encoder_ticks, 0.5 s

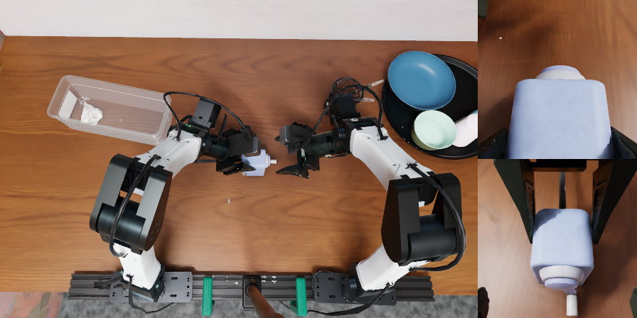R joints 9 104 64 -40 -53 -77, 318 -68 106, -1 80 -59, 100 0 -2, 85. L joints -20 111 62 -23 48 61, 322 7 68, -3 -77 -64, -100 1 2, 57. Camera 32 43 895, 33 0 -94, 1 -100 1
2153,3232,2775,1591,1445,1174,85,1824,3308,2758,1790,2595,2743,57

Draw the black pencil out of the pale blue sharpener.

2155,3237,2772,1597,1442,1180,86,1823,3291,2789,1771,2587,2738,82
